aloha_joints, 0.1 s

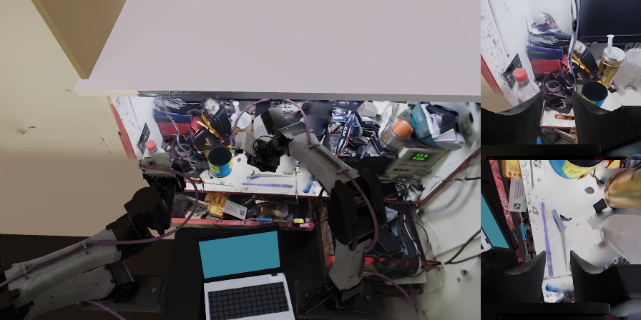R joints 26 110 91 -48 -20 -57, 381 -92 270, 18 47 -86, 98 -10 15, 34. L joints -50 57 31 27 -52 3, 297 167 413, 100 4 1, 4 -100 -3, 40. Camera -97 -42 1051, 54 3 -84, 3 -100 -1
[-0.875, 0.991, 0.541, 0.475, -0.911, 0.048, 0.46, 0.451, 1.916, 1.590, -0.842, -0.353, -0.987, 0.39]

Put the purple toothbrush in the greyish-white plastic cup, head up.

[-0.875, 0.991, 0.541, 0.475, -0.911, 0.048, 0.46, 0.406, 1.975, 1.599, -0.940, -0.335, -1.074, 0.39]
